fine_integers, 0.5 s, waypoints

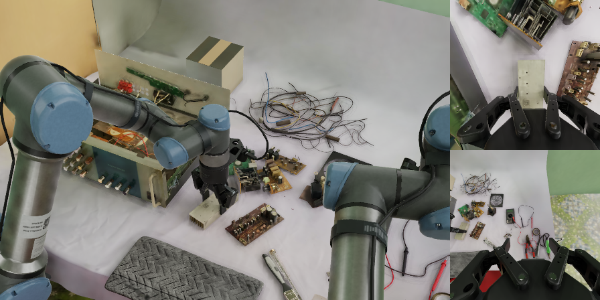R 370 -467 401, 45 -1 -89, -2 -100 0, 87. L 457 68 20, -1 0 -100, -22 -98 0, 55. Camera -581 -507 1307, 65 34 -68, 46 -89 0
36983,-46742,40089,30469,-236,7283,8734,45660,6845,2021,-31202,3399,109,5471

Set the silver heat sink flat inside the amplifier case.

36984,-46743,40091,30469,-236,7283,8735,48567,7741,12766,-31256,2822,-2,1437
